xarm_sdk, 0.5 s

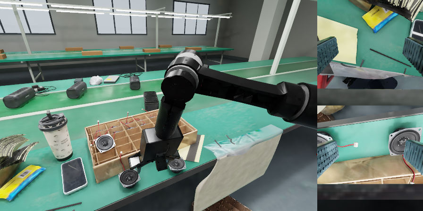R 462 21 92, 35 16 -93, -33 94 4, 84. L 346 495 194, 28 1 -96, 63 -76 18, 84. Base. Camera 97 0 495, 90 0 -43, 0 -100 1
right.set_servo_cartesian([461.9, 20.5, 91.6, 177.8, 22.2, -161.5])
right.set_gripper_position(850)
left.set_servo_cartesian([346.3, 494.8, 194.1, 169.6, -12.8, 41.9])
left.set_gripper_position(850)
base.move(0.0, 0.0, 0.0)

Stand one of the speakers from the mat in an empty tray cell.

right.set_servo_cartesian([427.4, 75.2, 65.3, 179.7, 22.0, -147.9])
left.set_servo_cartesian([346.2, 494.9, 193.9, 169.6, -12.7, 41.9])
base.move(-0.2, 0.0, 0.0)
